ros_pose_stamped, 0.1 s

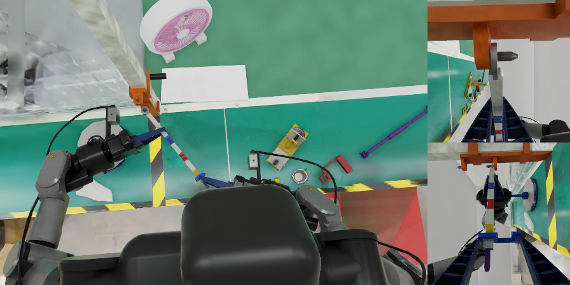R 196 24 164, 37 93 0, 0 0 -100, 61. L 335 130 182, 34 -94 -1, 0 -1 100, 14. Camera 129 3 1147, 17 -1 -99, -8 -100 0
right_pose: {position: {x: 0.1964, y: 0.0239, z: 0.1641}, orientation: {x: -0.694, y: 0.131, z: -0.133, w: 0.695}}
right_gripper: {position: 0.0608}
left_pose: {position: {x: 0.3354, y: 0.1297, z: 0.1816}, orientation: {x: 0.700, y: 0.123, z: 0.121, w: 0.693}}
left_gripper: {position: 0.0140}

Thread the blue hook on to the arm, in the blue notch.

right_pose: {position: {x: 0.2020, y: 0.0283, z: 0.1643}, orientation: {x: -0.695, y: 0.129, z: -0.132, w: 0.695}}
right_gripper: {position: 0.0198}
left_gripper: {position: 0.0000}
